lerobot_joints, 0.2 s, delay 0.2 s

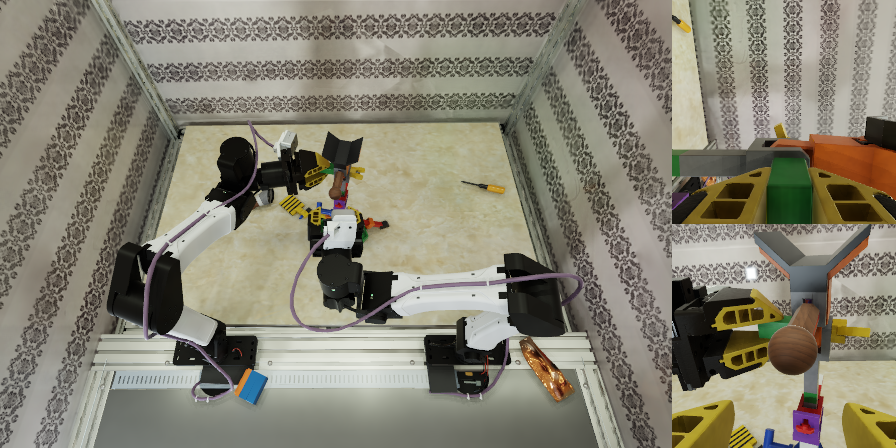R joints 81 84 55 27 79 8, 211 7 318, 100 5 -2, 5 -99 -9, 56. L joints -18 85 56 29 61 -89, 321 32 326, 16 -99 -1, -2 -1 100, 19. Camera -173 -11 966, 49 2 -87, 0 -100 -2
{"right_j1.pos": 81.2, "right_j2.pos": 84.4, "right_j3.pos": 54.9, "right_j4.pos": 26.5, "right_j5.pos": 79.1, "right_j6.pos": 7.9, "right_grip.pos": 60, "left_j1.pos": -17.8, "left_j2.pos": 85.1, "left_j3.pos": 56.2, "left_j4.pos": 28.9, "left_j5.pos": 60.5, "left_j6.pos": -88.8, "left_grip.pos": 20}

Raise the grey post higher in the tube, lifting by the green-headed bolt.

{"right_j1.pos": 81.2, "right_j2.pos": 84.4, "right_j3.pos": 54.9, "right_j4.pos": 26.5, "right_j5.pos": 79.1, "right_j6.pos": 7.9, "right_grip.pos": 60, "left_j1.pos": -17.8, "left_j2.pos": 85.2, "left_j3.pos": 55.8, "left_j4.pos": 28.2, "left_j5.pos": 60.4, "left_j6.pos": -88.6, "left_grip.pos": 54}
